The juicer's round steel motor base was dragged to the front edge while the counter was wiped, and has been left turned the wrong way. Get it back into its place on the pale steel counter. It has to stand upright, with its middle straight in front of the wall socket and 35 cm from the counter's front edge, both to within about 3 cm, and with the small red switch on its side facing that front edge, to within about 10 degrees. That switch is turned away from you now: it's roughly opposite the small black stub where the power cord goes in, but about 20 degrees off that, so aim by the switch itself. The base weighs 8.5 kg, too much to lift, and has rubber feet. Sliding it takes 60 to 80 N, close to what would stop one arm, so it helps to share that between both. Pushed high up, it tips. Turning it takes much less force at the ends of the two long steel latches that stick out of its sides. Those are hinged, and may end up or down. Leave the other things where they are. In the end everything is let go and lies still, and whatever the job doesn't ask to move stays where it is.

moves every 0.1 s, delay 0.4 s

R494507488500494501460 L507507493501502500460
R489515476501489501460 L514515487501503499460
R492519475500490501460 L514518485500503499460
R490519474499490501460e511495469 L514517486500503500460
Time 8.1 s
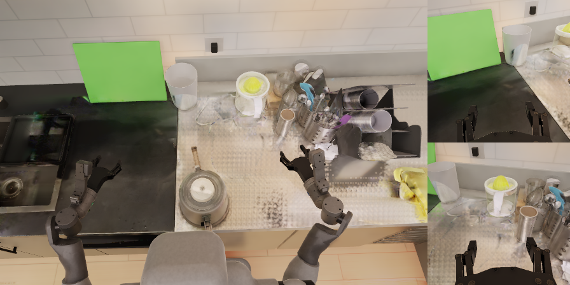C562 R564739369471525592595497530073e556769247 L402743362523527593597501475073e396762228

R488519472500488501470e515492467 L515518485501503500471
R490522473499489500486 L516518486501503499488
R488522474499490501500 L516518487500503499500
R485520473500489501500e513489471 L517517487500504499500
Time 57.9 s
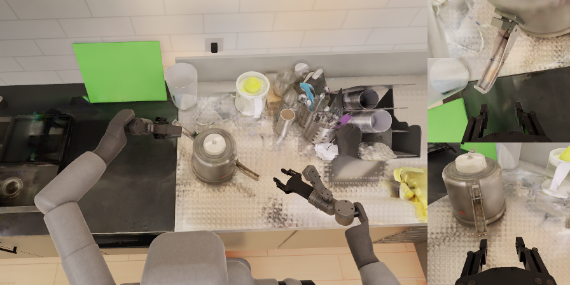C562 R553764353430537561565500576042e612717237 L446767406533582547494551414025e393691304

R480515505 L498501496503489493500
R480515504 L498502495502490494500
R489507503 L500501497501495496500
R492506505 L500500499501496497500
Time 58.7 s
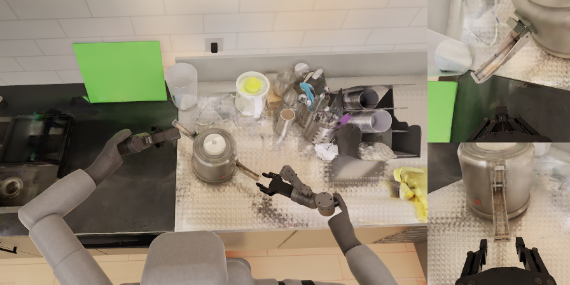C562 R540778355425541552556500583042e610725248 L445769401532574559526553419000e382697297

R496504504 L498499500501497498500
R496504504 L499500500501497498500
R495504503 L498500500501497498500
R495504503 L499500500501497498500
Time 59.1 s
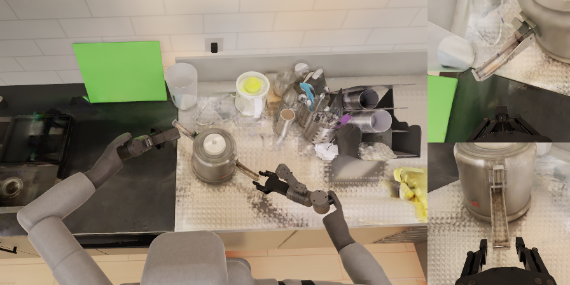C562 R536780358425541552556500583042e608730250 L445769401532572562534553422000e381699296

R497504502 L498499501
R499502501 L499499501
L498498502
L498498502
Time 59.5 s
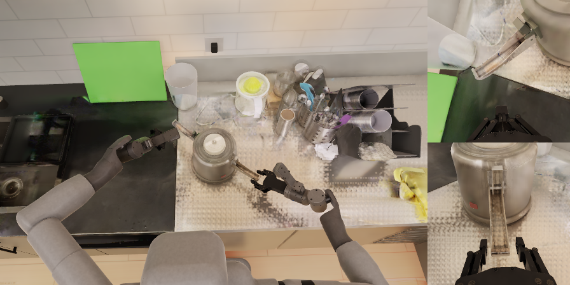C562 R535781359425541552556500583042e607732251 L445769400531570564538552424000e380700295

L498499501
hold
hold
hold
hold
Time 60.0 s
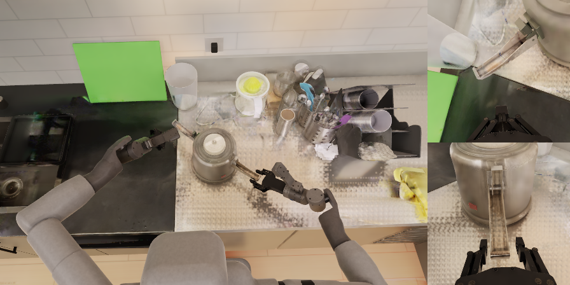C562 R534781360425541552556500583042e607733251 L445769400531570564538553424000e380700295

R496500496 L498501498502493496500
R493500491 L498503495503487491500
R492501488499498501500 L500507491503486489500
R493501489499497501500 L500506491503485489500
R493501487498497501500 L501507490503485489500
R491502483497496501500 L502506490504486489500
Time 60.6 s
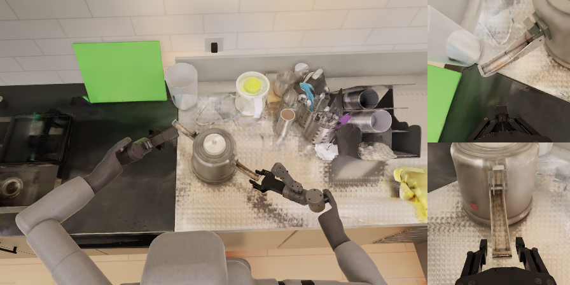C562 R533782358425541552556500583042e607733251 L444769400529566569549552430000e378703293

R486504480497497501500 L502507489505486489500
R482506477496497502500 L501507489505486489500
R479506476496499502500 L503509488505486489500
R481503475497501502500 L503509489506487489500e502527492
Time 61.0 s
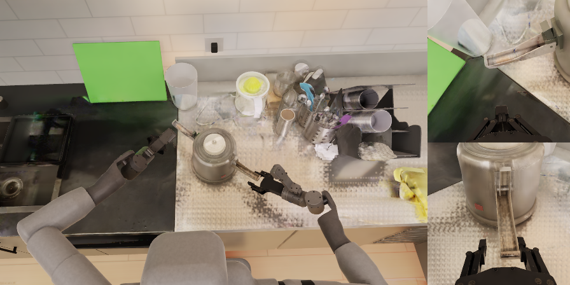C562 R533780357424540551556500583046e607732249 L443771397522558578571545446000e376710290

R478501468496501503506 L506512488507487488500e505529492
R479501468496503503500 L507514487507487488500
R480502469497503502500 L510518486507488489500
R480503468497503502500 L512519487508487489500
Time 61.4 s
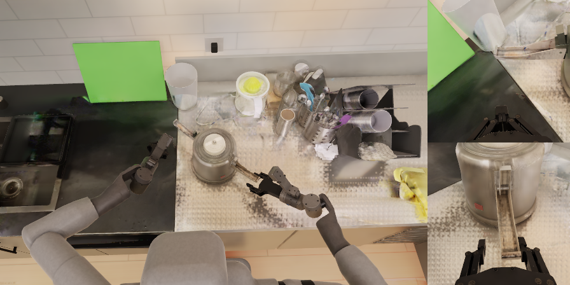C562 R530781354427541555560501580047e608730247 L442773393513548587587536467000e376718287

R480503468496503503500e499500480 L513522487509487490500
R480503470496504503500e497502480 L514524487509488490500
R477504466495505503500e496503478 L514526486509488490500
R474505463494504503500 L515527487509488491500e533541494
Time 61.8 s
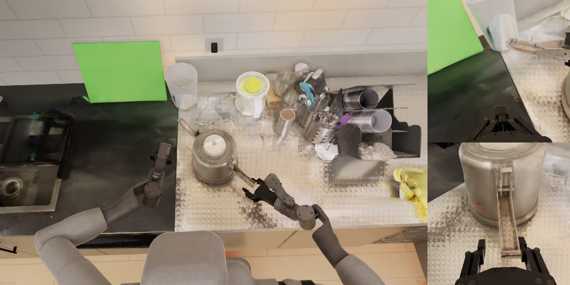C562 R527780348433540563569502572047e608728240 L445778388500534594597522492000e381731285

R477504473496504502500 L515528488510488491500e537543490
R476503478496503503500 L512527488509488491500
R478504475495500504500 L510519491505492494500
R481502477497499503500 L507508495501497498500
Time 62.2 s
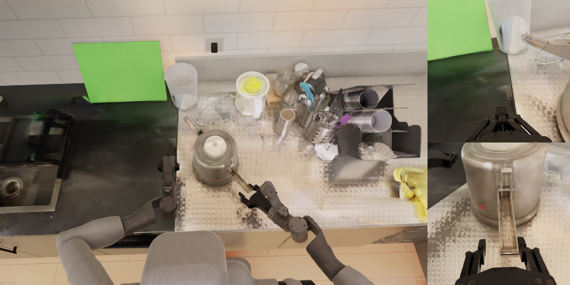C562 R523780343441540570578503563046e607729234 L449786384486520597599507512000e392744285

R480503476497500503500 L502501499e505511488
R484505479496499503500 Le503512485
R489505482496497502500 L501502499
R495506485497497501500 L503500499
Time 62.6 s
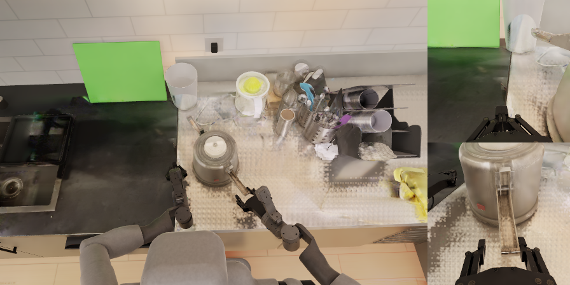C562 R521780341446540574581503558047e605731231 L452793380478516596598499522000e401753282

R499507487497498501500 L504499499
R501507488497498500500 L503499498e504510487
R503506491498499500500 L503499498e506512484
R505504494 L501503497
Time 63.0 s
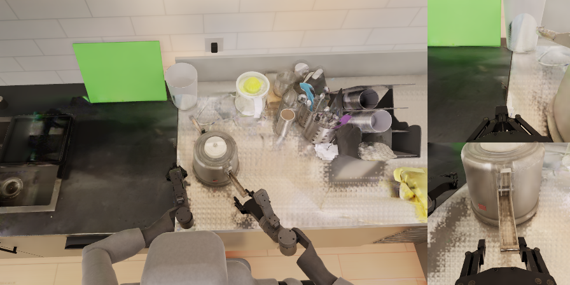C562 R521780339447539575583504556047e605730229 L453793380478516596598500522000e402757278

R506503496499500499500 L502501498
R508501500 L503500498
R504500500 L502499498e504507489
R502500499e498502497 L502500498e504507489
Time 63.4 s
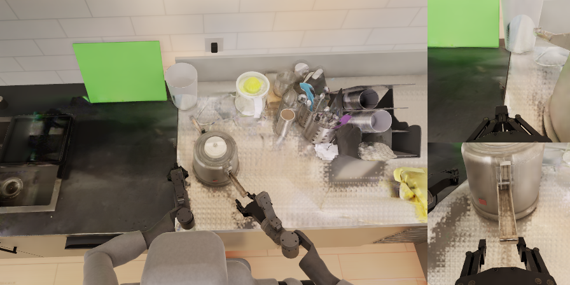C562 R522782336446541574582505557044e606728228 L453793380478516596598499522000e403759276

R502500498 L502502497
R504500497 L503500497
R500500500 L500500500
R500500500 L500500500
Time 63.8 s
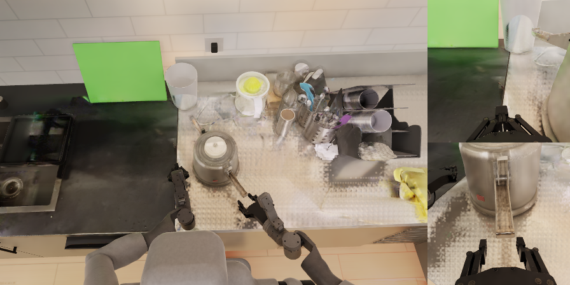C562 R524782336447541574582505557044e606727227 L454792379479516596598499522000e404760274

hold
hold
hold
hold
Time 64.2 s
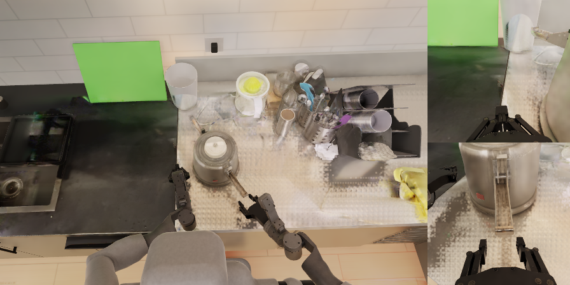C562 R524782336447541574582505557044e606727227 L455792378479516596598499522000e404760273

hold
hold
R499508497504494501490 L501500501
R498515493508487502490 L502501502500498500500
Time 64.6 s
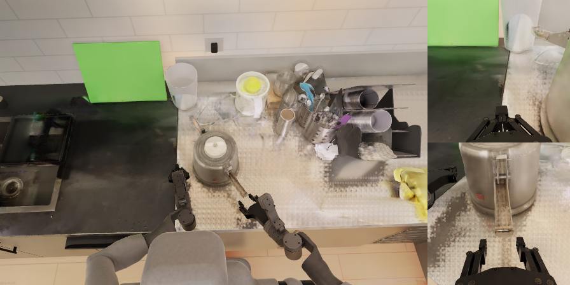C562 R524782336447541574582505557044e606727227 L455792378478516596598499522000e405761273

R500521494507484502460 L502502502
R499519497506484503464 L502501503500498500500e514509492
R498515502505484503477 L501501503e515510489
R496513505504483504500 L501505501499497499500
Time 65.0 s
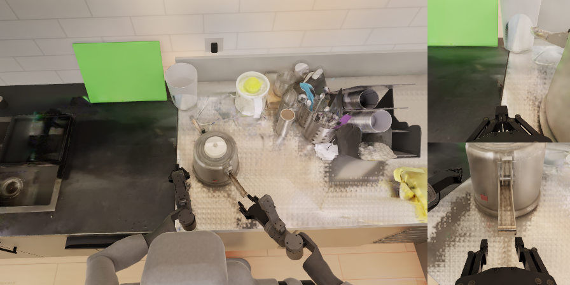C562 R523784334439536571576502564036e606728228 L455793379478516596597499523000e406761272

R494510509504484504500 L501503502499497500500
R492509512503484504500 L502502502
R488507513502483505500 L501501503500498501500e514507493
R487505517502483505500 L501501503501497501500e517508491
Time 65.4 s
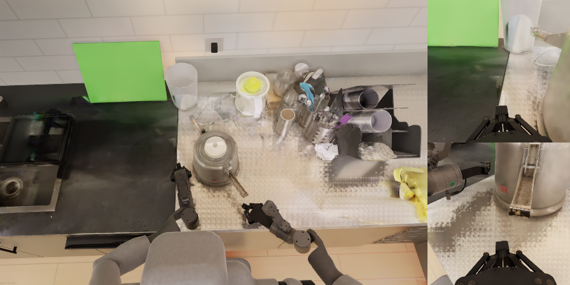C562 R521791332421527554557501582000e605733234 L456793380476516596597499525000e410764270

R481504521502483503500 L501505501499497499500
R475503524502483502500 L501504501499498500500
R470500526502487501500 L501502502500498500500
R468499526502490500500 L501501502e514505493
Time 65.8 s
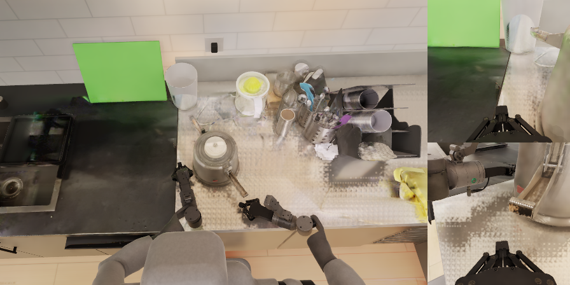C562 R517795336407521530531502595000e597745249 L458793381472516595596500528000e415766270

R473498520501492500500 L500500502500498500500e514506491
R475498517500496500500 L499505500
R477500513 L500502501
R478500510500499500500 L500501501
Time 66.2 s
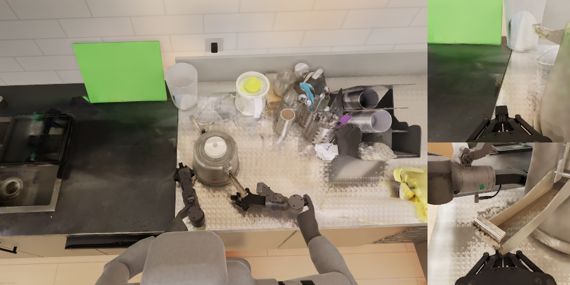C562 R506796345403519513513500599000e588752264 L459794382471515594595500530000e419767268

R482501509 L500500501501499500500e509502496
R486500507e495497514 L500500501e510503495
R491497507e500495511 L504502500
R497497506 L506499501500501499500
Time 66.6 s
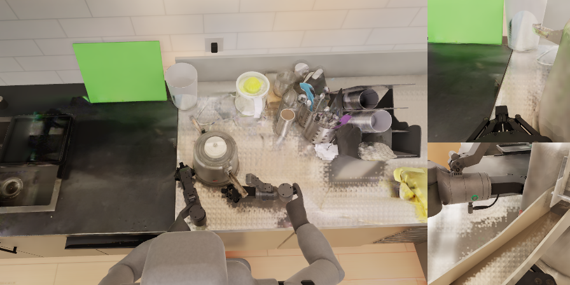C562 R498797350402520510510500599000e582754272 L459794382469516594595501531000e422768266

R499497505 L506497502
R499497504500501501500 L505497502
R498496504 L506497501
R498497504 L506498501501501500500
